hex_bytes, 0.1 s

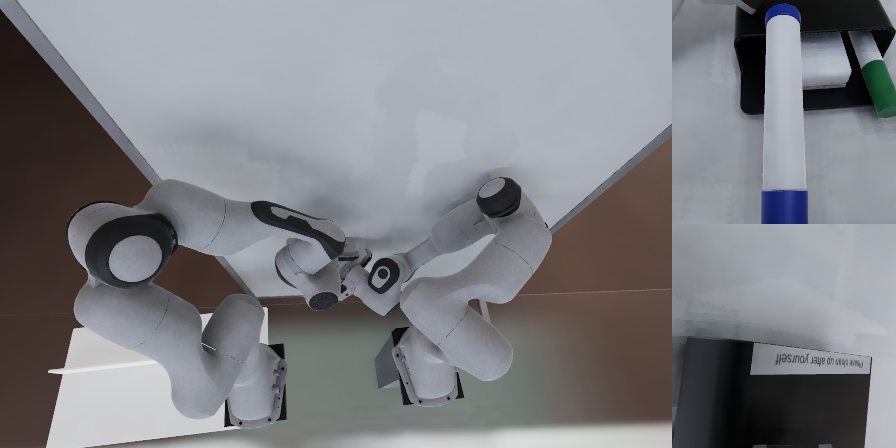R -52 1124 458, -74 9 67, -66 13 -74, 0. L -63 957 458, -7 51 86, -100 -6 -4, 18. Camera 1289, -2 89 46, 100 2 0

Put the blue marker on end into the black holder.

800800800800800800FFF7F97E181280578D7FBFFF
